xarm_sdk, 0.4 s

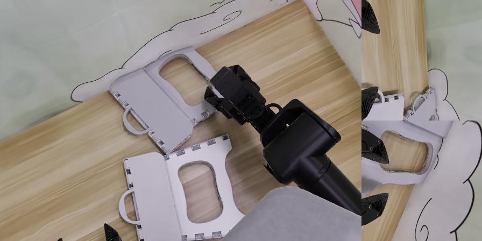R 454 -207 70, 71 -2 -70, 25 -93 28, 56. L 276 224 117, 81 -14 -57, -16 -99 2, 92. Camera 186 36 1017, 22 -12 -97, -46 -89 0
right.set_servo_cartesian([454.1, -207.1, 69.7, 158.2, -41.0, 30.1])
right.set_gripper_position(512)
left.set_servo_cartesian([276.0, 224.5, 117.0, 178.3, -55.5, -7.8])
left.set_gripper_position(850)

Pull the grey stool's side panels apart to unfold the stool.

right.set_servo_cartesian([457.4, -203.5, 63.8, 157.7, -40.8, 30.3])
right.set_gripper_position(503)
